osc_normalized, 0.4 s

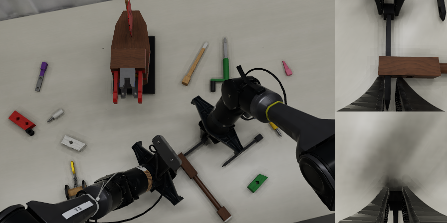R 305 -114 18, -13 23 -97, -87 -49 0, 13. L 248 -18 18, 31 -56 -77, -88 -48 0, 13. Camera 76 18 904, 33 -4 -94, -13 -99 0

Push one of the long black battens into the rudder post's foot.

[-0.033, 0.060, 0.000, 0.000, 0.000, 0.000, 1.00, 0.000, 0.000, 0.000, 0.000, 0.000, 0.000, 0.75]
